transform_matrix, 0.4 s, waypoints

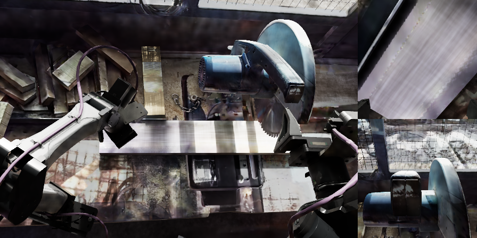R 285 -239 514, 94 29 -15, 30 -96 2, 89. L 274 153 107, 19 -11 -98, -57 -82 -2, 72. Camera -10 -6 968, 41 0 -91, 30 -95 13
right matrix: 0.142 0.296 0.945 0.285 0.061 -0.955 0.290 -0.239 0.988 0.016 -0.153 0.514; gripper: 0.089
left matrix: 0.801 -0.567 0.191 0.274 -0.556 -0.824 -0.112 0.153 0.221 -0.017 -0.975 0.107; gripper: 0.072

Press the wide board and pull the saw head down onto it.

right matrix: 0.187 0.348 0.918 0.276 0.059 -0.937 0.344 -0.233 0.981 -0.011 -0.196 0.501; gripper: 0.090
left matrix: 0.796 -0.573 0.195 0.264 -0.554 -0.820 -0.147 0.156 0.244 0.009 -0.970 0.131; gripper: 0.090
